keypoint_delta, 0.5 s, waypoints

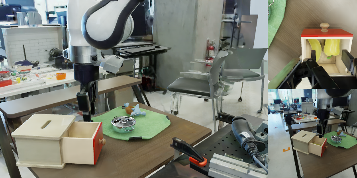R -137 299 675, 1 100 0, -7 0 -100, 52. Camera 448, 0 30 95, 100 0 0

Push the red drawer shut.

R590543494429490501430490510
